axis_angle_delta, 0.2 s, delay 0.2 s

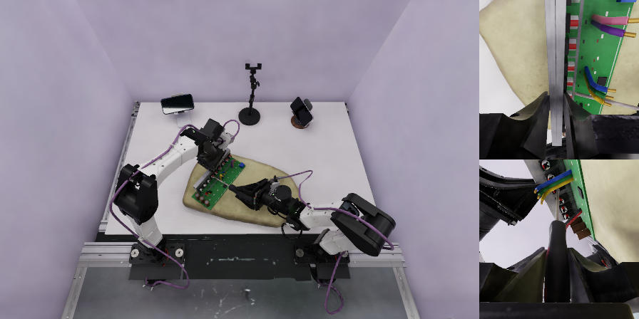R 201 -1 123, 54 79 -28, -45 -1 -89, 26. L 310 113 112, 25 -17 -95, -57 -82 0, 16. Camera -157 3 970, 51 0 -86, 0 -100 0

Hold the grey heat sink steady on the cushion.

right position: -0.1 0.2 0.1; rotation: 0.67 0.12 0.74 0.5; gripper: 0.0
left position: -2.1 0.6 -2.0; rotation: 0.40 0.92 0.04 6.1; gripper: 0.0
